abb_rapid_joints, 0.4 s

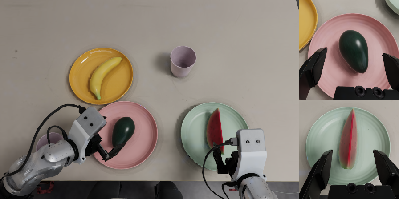R joints 30 -47 -34 -50 78 63 -16, 213 -230 93, 75 8 -65, 11 -99 0, 60. L joints -5 45 -5 -52 -57 73 0, 232 61 82, 52 -58 -62, -75 -67 0, 82. Camera 89 -42 685, 37 2 -93, 6 -100 0
T_ROB_R: MoveAbsJ [30.0,-47.3,-33.6,-50.2,78.1,62.7,-16.4], vmax, fine, tool0;
T_ROB_R: g_MoveTo 60.3;
T_ROB_L: MoveAbsJ [-5.5,44.5,-5.4,-51.6,-56.6,73.5,-0.2], vmax, fine, tool0;
T_ROB_L: g_MoveTo 82.2;

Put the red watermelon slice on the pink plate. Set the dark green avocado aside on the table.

T_ROB_R: MoveAbsJ [26.2,-44.3,-24.9,-48.3,72.7,61.2,-19.9], vmax, fine, tool0;
T_ROB_R: g_MoveTo 59.4;
T_ROB_L: MoveAbsJ [-6.1,42.2,-13.8,-47.3,-49.6,68.9,0.9], vmax, fine, tool0;
